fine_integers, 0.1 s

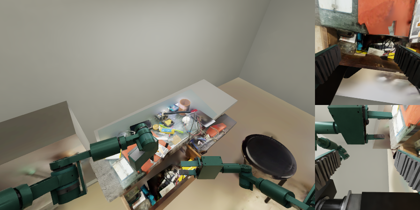R 378 -119 192, 0 100 0, 1 0 -100, 80. L 427 61 129, 1 -1 -100, 74 -67 1, 80. Base. Camera 59 -1 892, 74 0 -68, 0 -100 0
37780,-11860,19202,-15705,-86,-24,8000,42735,6131,12940,28632,12736,47,8000,0,0,0

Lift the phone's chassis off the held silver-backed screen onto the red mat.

37772,-11838,19210,-15694,-85,-18,8000,42732,6115,12958,28624,12728,42,8000,837,-501,56
